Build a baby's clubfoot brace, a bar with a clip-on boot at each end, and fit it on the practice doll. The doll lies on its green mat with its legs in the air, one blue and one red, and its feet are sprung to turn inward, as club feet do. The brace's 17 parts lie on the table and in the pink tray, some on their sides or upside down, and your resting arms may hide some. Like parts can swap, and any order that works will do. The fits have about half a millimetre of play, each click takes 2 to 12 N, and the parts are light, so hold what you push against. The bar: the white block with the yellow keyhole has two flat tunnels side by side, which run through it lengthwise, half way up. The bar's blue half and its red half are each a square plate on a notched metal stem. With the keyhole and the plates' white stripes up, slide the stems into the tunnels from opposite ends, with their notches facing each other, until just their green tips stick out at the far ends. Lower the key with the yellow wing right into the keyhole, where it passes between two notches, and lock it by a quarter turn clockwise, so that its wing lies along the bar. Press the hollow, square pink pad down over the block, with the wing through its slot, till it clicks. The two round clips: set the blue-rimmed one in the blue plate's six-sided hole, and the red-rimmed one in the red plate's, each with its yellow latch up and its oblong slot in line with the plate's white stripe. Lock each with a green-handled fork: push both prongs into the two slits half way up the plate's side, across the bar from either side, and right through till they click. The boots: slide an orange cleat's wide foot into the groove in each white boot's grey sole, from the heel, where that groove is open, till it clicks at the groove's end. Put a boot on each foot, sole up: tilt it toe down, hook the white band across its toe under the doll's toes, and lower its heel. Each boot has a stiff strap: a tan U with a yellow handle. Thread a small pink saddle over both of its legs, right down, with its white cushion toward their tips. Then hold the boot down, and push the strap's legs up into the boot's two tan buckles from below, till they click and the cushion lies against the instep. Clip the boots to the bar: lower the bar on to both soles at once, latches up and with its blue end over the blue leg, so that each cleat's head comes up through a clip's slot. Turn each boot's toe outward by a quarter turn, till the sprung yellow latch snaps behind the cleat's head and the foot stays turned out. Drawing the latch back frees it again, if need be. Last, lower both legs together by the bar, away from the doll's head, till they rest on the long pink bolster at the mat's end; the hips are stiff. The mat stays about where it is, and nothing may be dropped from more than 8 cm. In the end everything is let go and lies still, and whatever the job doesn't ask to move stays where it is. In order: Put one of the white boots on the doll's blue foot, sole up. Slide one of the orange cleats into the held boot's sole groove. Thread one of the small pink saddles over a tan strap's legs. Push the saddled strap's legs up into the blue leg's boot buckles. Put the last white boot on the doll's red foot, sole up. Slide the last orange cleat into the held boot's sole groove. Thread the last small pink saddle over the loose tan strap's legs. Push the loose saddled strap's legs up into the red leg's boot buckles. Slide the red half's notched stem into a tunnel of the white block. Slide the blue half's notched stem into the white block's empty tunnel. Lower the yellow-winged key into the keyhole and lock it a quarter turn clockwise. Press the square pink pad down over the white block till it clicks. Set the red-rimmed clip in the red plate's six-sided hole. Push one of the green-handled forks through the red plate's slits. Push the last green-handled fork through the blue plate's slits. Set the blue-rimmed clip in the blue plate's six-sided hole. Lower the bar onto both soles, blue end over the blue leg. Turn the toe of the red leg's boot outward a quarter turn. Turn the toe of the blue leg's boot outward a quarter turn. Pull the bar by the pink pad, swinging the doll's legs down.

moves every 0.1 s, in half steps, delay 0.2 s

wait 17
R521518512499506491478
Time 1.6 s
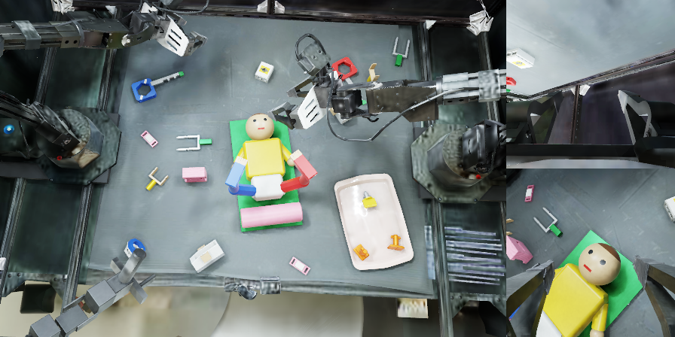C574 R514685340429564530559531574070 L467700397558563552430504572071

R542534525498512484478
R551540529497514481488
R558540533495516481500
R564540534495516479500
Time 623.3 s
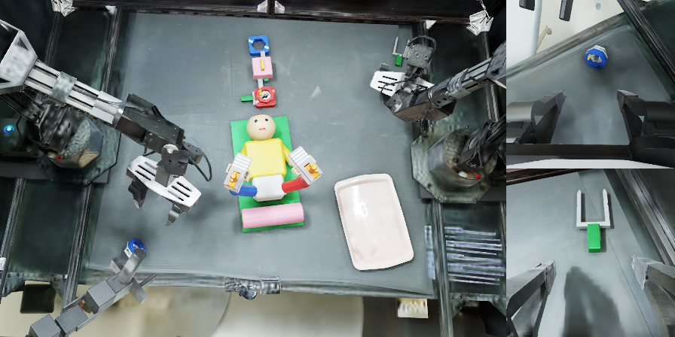C574 R599721385524552582596500472068 L447704279469585458417497555066

R511502498 L482524465489526506500
R510502497 L484520470492520505500
R510502495 L486516475492516503500
R512502496 L486512480492514503500
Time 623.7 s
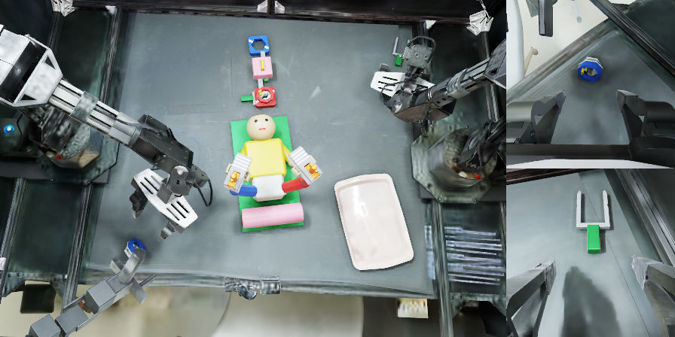C574 R599721385524551582596499473068 L444710273458581459428498570066

R512502496 L489510483495512502500
R512502496 L489510485495510502500
R510502495 L489510483495512502500
R510502497 L489510483495510502500
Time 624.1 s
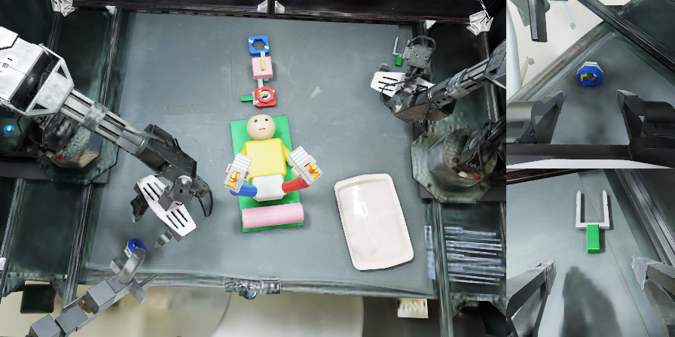C574 R600721385524551582596499472068 L442713270453578459434500575066

R510502495 L491504486495508502500
R512502496 L494500489
R510500497 L497498492
R510502497 L496498494
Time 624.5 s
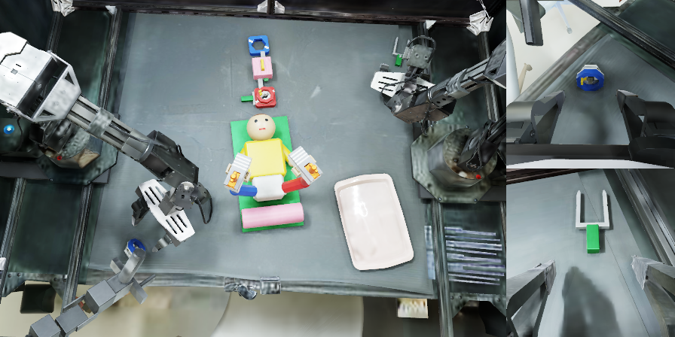C574 R600721385524551582596499472068 L441714269450577459437501578066

R511502498 L494498493
R510502495 L494498493
R510502495 L496498494
R512502496 L494498493
R510500497 L494498493
R510502495 L496498494
R510502495 L496496494
R510500497 L496498494
R510502497 L496498494
R510502497 L496498494
R513506516501502498465 L487510489
R515510532501502498465 L479520481500504500500
R515508527500502500478 L481518484
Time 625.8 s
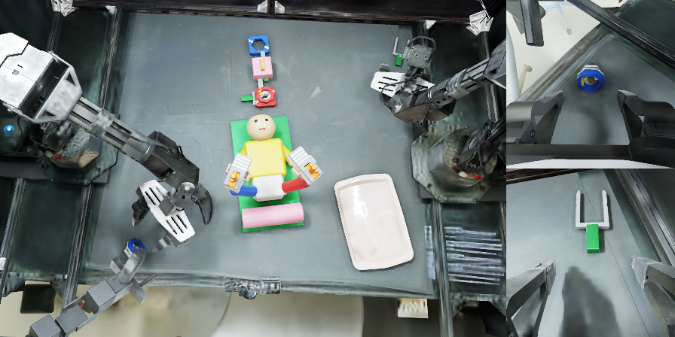C574 R600721385524551582596499473062 L441714268450577459438501578066

R506510528502502501495 L475520486
R502510529 L477520489
R504508523 L476516491
R507508520502500501500 L478514491
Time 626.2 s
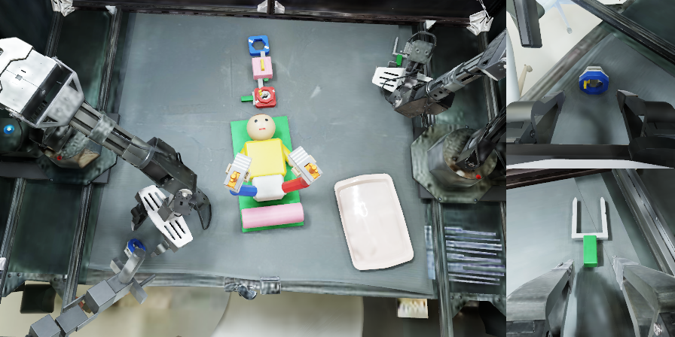C574 R602723390525551582596499472033 L440718266451577460438502579066

R506510517 L480512492
R506510517 L480512492
R507506516 L481510495
R505502508 L481512495
